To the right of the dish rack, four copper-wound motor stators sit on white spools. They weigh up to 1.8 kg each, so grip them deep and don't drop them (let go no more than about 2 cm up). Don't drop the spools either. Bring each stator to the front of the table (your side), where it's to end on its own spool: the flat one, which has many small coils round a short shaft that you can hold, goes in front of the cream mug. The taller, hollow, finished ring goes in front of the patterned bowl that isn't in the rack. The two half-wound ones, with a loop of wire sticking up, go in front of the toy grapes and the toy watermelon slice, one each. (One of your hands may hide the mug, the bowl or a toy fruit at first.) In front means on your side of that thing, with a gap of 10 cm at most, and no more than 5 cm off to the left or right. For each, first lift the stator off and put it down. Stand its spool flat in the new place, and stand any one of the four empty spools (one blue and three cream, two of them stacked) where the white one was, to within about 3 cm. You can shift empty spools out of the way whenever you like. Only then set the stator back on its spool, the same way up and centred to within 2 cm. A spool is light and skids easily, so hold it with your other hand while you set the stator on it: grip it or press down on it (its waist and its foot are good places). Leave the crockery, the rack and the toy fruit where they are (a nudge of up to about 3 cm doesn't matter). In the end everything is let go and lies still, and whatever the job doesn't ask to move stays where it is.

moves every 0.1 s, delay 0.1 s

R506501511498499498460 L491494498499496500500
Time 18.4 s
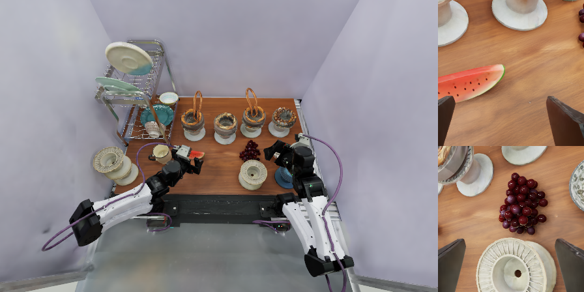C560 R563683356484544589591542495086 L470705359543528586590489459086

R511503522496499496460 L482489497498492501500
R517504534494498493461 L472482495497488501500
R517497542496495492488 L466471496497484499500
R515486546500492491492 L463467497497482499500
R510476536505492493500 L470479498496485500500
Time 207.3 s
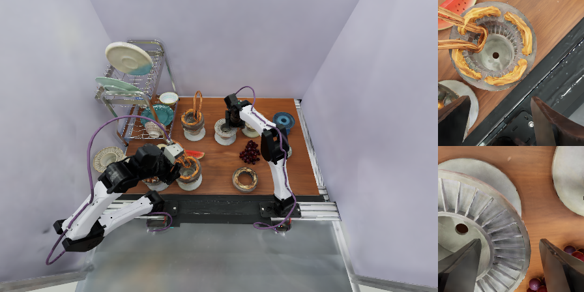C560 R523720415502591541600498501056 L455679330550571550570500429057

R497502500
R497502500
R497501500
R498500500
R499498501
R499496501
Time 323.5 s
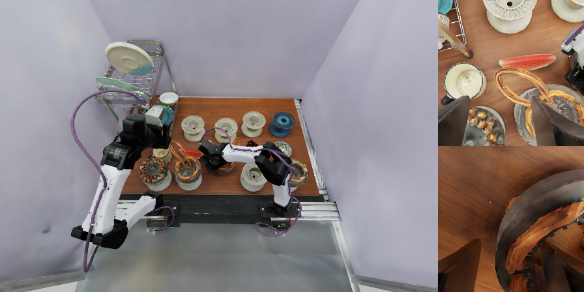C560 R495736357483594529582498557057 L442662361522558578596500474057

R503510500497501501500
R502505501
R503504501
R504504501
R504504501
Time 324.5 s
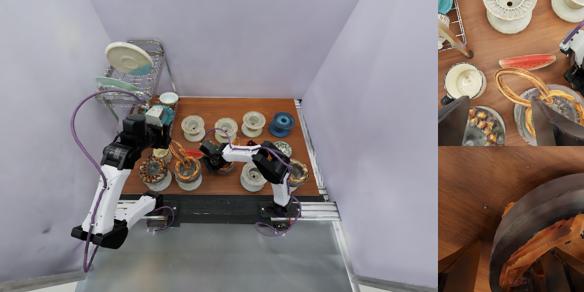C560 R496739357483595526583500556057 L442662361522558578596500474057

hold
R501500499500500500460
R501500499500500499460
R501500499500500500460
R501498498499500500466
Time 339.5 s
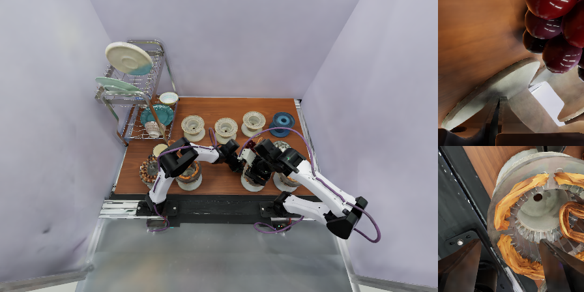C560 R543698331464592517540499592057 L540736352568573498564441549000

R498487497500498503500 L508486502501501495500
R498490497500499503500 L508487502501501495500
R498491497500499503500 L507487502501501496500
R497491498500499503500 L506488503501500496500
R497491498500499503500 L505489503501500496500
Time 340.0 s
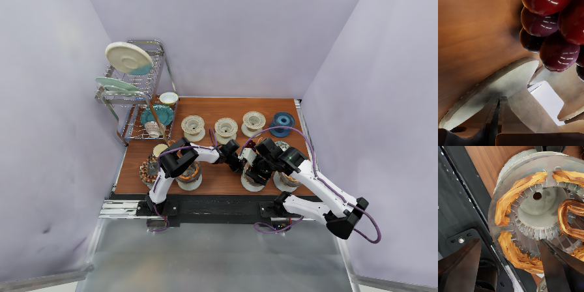C560 R543697331463592517540499592057 L541736352569573499564441548000

R497492498501499503500 L504490503501500497500
R498495499 L503491502
R500498499 L502492502
L501494501
L500495500
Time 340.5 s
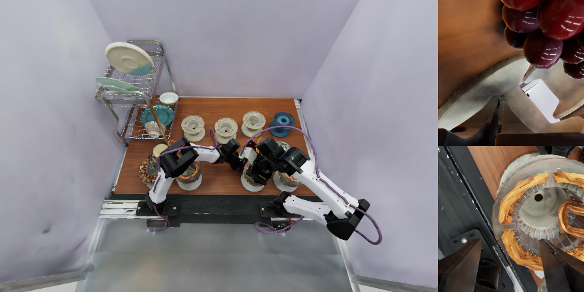C560 R543695331461590517539500592057 L542734353570571499563439548000

L500496500
L500496500
L500496500
L500496500
L500496500
L500496500
L500496500
L500496500
L500496500
L500497500
L500498500
hold
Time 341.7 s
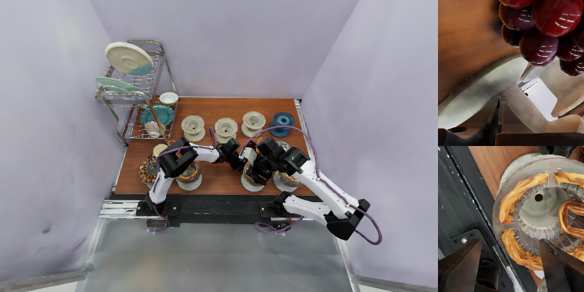C560 R543695330461590517539500592057 L542734353570571499563439548000

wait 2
R501496500501503502500 L494494501504501501500
R502492500502506504500 L487489503507502502500
R503486500504510508500 L475481503514504503500
R504482500505514510500 L464478501519507505500
R503485500503513509500 L466487498517507506500
R503484501504514509500 L464491496517508509500
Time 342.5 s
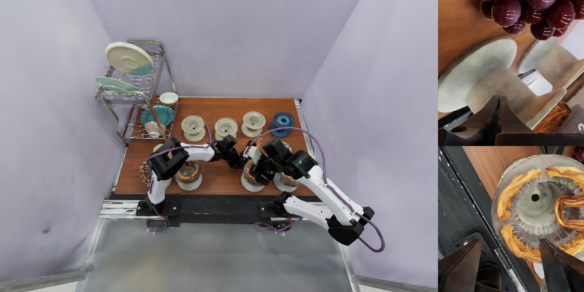C560 R544691330455586524545498589057 L536724354571570506563433539000

R504485502504516509500 L462496495518508511500
R503486502504515509500 L463501494516507512500
R504484503505516509500 L459499495517507513540
R504482504506517510500 L457500496518508515540
R502484506506515509500 L459510496515506516540
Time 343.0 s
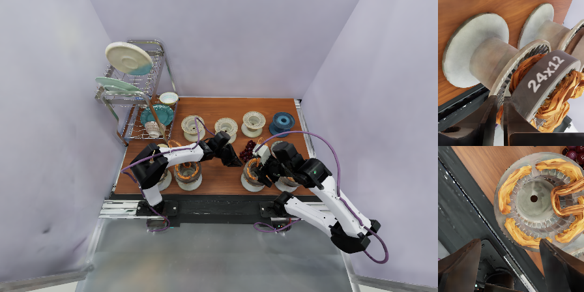C560 R546685329450579536557499582057 L528710352572568514566427517021

R501487507505514507500 L457508495516507518521
R500488506505512506500 L457506495516508518517
R499490506504510505500 L460510497514507518509
R498492506504508504500 L458507497515507518500
R498494507503506503500 L457505497516508519500
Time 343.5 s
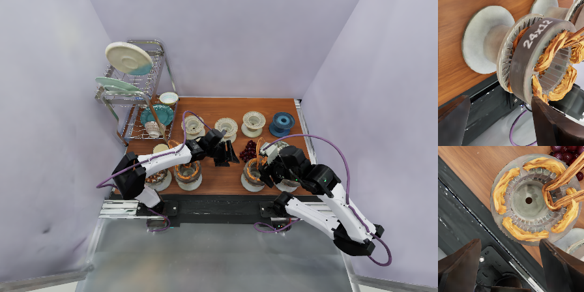C560 R548681329450573546567500574057 L518700349569569522571430494057

R496496507502504502500 L462509498513507519500
R496496507502503502500 L461504498515508519500
R496496506502503502500 L461500499516509519500
R496497505502502502500 L466501502514507517500
R497498504 L465493503516508516500
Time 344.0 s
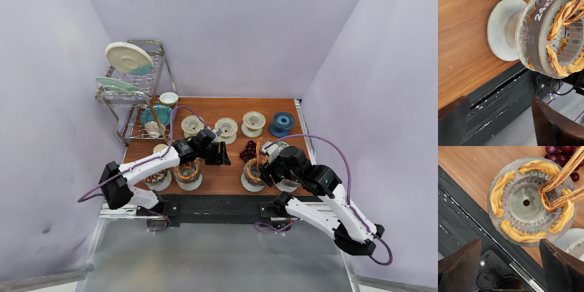C560 R548680330450572549570500572057 L507693346565571527576441473057

R498499502 L463490503518509517500
L467497504515507517500
L464495504516508517500
L461495505517508518500
L465501505514506518500
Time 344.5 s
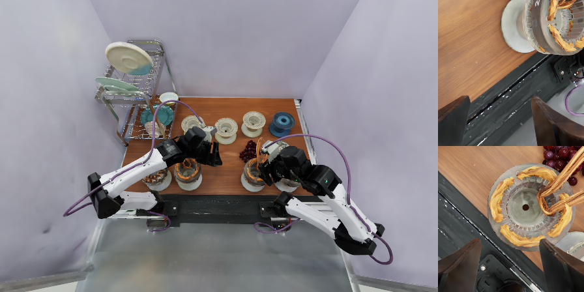C560 R547679330450570550571500571057 L497684344563570534576454454057

L461499506516507518500
L458500507516507519500
L462504508514506519500
L463504509513505518500
L467506510512504517500
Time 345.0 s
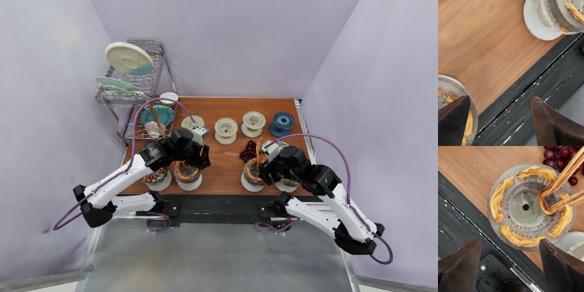C560 R547679330450570550571500571057 L485677342561568540573472438057

L468509511510503517500
L471509511509503516500
L477510510507502515500
L481511510505501514500
L483511510504500513500
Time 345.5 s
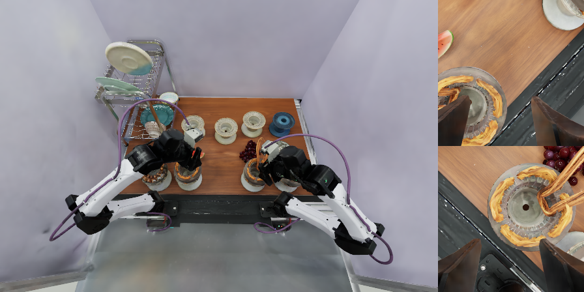C560 R547679330450570550571500571057 L476675342558568545570486430057

L484510511504499512500
L484509511504499511500
L484508511504499511500
L486509511503499511500
L489510511501498510500
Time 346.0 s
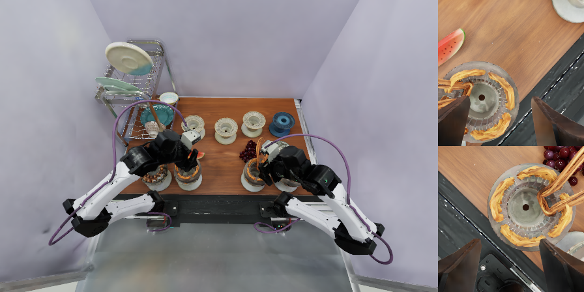C560 R547679330450570550571500571057 L473674341557567547569493428057

L492511511500497509500
L494510511500497508500
L495510511500497508500
L495510511500497508500
L496509510499497507500
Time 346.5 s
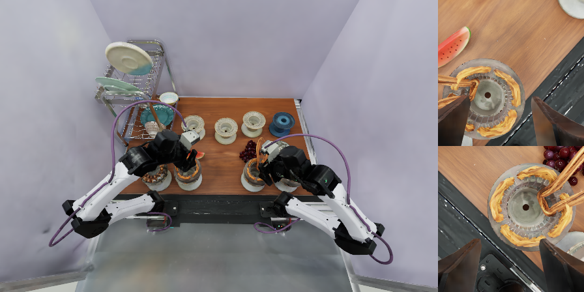C560 R547679330450570550570500571057 L471675342555568548568497427057

L497507507499497505500
L498504503
hold
hold
hold
